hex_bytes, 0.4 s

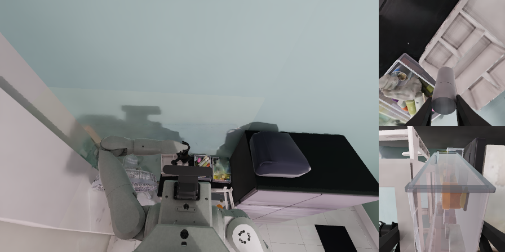R 238 1244 126, 26 -2 97, 5 100 1, 71. L -17 1096 516, 0 100 1, -66 -1 75, 26. Camera 1315, 2 78 62, 100 -2 0

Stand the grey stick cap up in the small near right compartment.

800800800800800800AA580F7C88B9808802802DE9
